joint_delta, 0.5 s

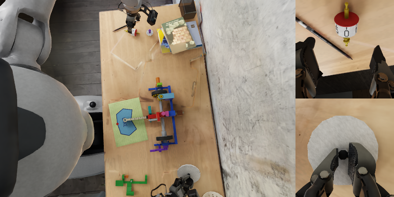R joints 9 -61 -86 -84 42 -24 -51, 480 -253 50, 72 51 -47, 35 -85 -39, 13. L joints -39 -36 96 -85 -18 -18 -28, 285 542 80, -8 3 -100, -33 -94 0, 70. Camera 310 -26 949, 2 19 -98, 99 -10 0

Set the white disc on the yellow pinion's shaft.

R574508478431499514509487 L500500500500500500500499
